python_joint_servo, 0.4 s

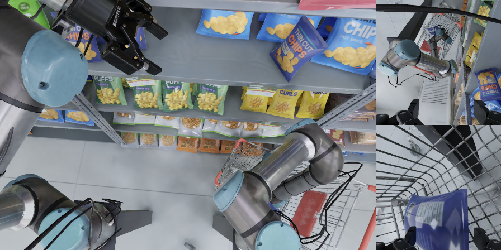R joints 41 25 87 -185 -116 13, 186 -467 -738, -50 -9 -86, 72 50 -48, 85. L joints 60 -106 91 -95 -131 52, 350 27 415, -10 -69 -71, 99 -3 -11, 80. Camera 75 -41 840, 31 2 -95, 6 -100 0
right.servo_j([0.713, 0.431, 1.513, -3.222, -2.027, 0.233])
right.gripper.move(0.085)
left.servo_j([1.051, -1.843, 1.592, -1.662, -2.283, 0.911])
left.gripper.move(0.080)

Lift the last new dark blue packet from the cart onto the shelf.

right.servo_j([0.657, 0.446, 1.523, -3.275, -2.043, 0.173])
right.gripper.move(0.080)
